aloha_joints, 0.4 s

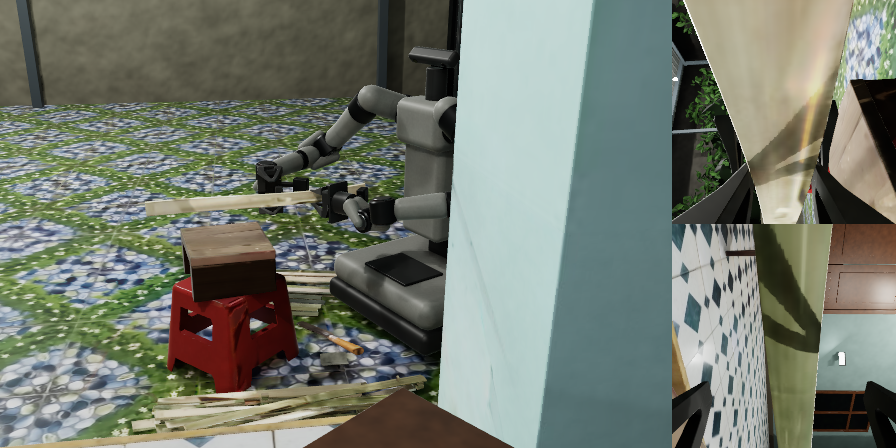R joints -16 47 -20 -106 -44 -43 1, 496 -55 490, 41 91 -1, 0 1 100, 88. L joints -23 58 -36 -118 -46 -42 7, 404 13 491, 20 -98 -7, 2 8 -100, 33. Camera 1286 1455 1032, -52 -78 -34, -84 55 0
[-0.404, 1.005, -0.622, -2.053, -0.811, -0.730, 0.115, 0.37, -0.283, 0.817, -0.353, -1.854, -0.773, -0.752, 0.017, 0.97]

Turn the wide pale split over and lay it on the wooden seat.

[-0.403, 1.006, -0.620, -2.055, -0.809, -0.730, 0.112, 0.00, -0.287, 0.805, -0.359, -1.854, -0.777, -0.744, 0.010, 0.65]
